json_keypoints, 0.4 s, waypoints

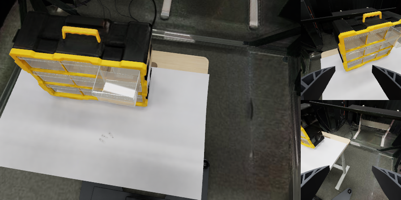R 259 -404 325, 74 33 -59, 41 -91 0, 80. L 260 425 337, 77 -28 -57, -35 -94 -1, 80. Camera 125 -34 844, 37 6 -93, 17 -99 0
{"right": {"points": [170.3, -444.4, 395.6, 238.3, -358.7, 325.3, 279.6, -449.8, 325.4]}, "left": {"points": [167.0, 458.1, 405.2, 242.3, 377.8, 336.1, 277.0, 471.5, 337.3]}}

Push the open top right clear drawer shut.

{"right": {"points": [181.4, -420.4, 397.5, 234.2, -330.4, 320.0, 288.0, -414.6, 323.4]}, "left": {"points": [172.4, 440.2, 389.6, 251.2, 368.4, 317.5, 286.0, 453.7, 330.6]}}
